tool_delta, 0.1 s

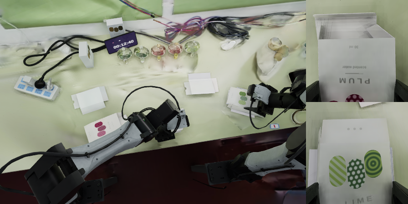R 406 758 262, -48 82 31, 29 -18 94, 76. L 59 753 159, 39 89 23, 24 14 -96, 76. Camera 809, 0 95 32, 100 0 0

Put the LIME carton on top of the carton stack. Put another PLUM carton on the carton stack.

R500500500500500500498 L521492470502504499498
